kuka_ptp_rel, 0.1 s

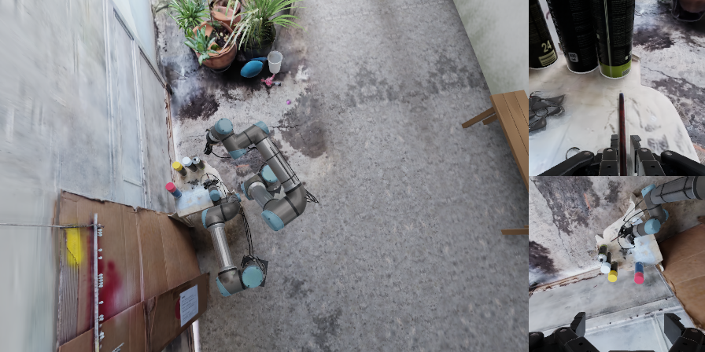R joints 45 -126 112 -95 -70 -42, 379 -363 866, 46 4 -89, -2 100 3, 87. L joints 29 13 59 -199 -84 -188, 521 -301 20, 39 -48 -79, -77 -63 1, 17. Camera -24 74 2235, 4 -22 -97, -98 -18 0

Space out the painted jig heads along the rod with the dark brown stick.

L: PTP_REL {A1 0.00, A2 0.08, A3 -0.09, A4 0.00, A5 0.00, A6 0.00}
L: GRIP(17.4)
